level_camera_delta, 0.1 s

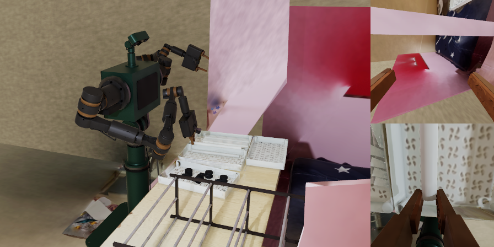R 41 745 1769, 23 97 3, -28 9 -96, 13. L 135 441 2264, 89 35 -31, -32 94 14, 72. Camera 814, 0 34 94, 100 0 0

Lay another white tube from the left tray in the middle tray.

R488504479498500501487 L500500500500500500499
